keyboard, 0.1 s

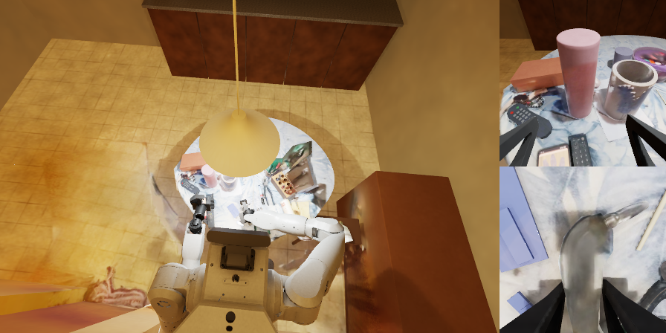R 9 1465 335, -7 97 22, 95 -1 32, 37. L -240 1269 416, 9 34 93, 100 0 -9, 89. Camera 1480, 2 90 43, 100 -2 0

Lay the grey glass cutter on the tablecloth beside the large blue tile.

R> d2 f2 x11 L> x1
